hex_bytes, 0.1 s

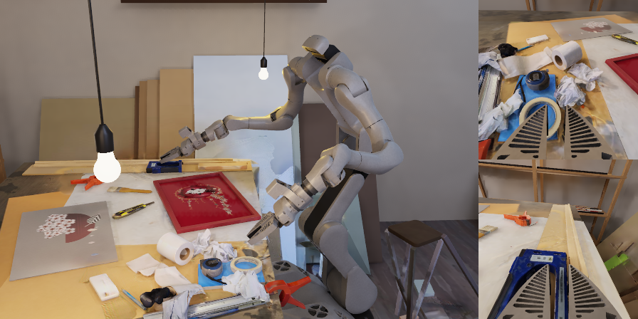R -395 805 2207, -88 47 -5, -9 -8 99, 32. L 43 755 1316, -72 70 -4, -6 0 100, 31. Camera 855, 0 34 94, 100 0 0

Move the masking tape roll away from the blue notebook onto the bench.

8BC81179B800800800B71800800800800800800BB6
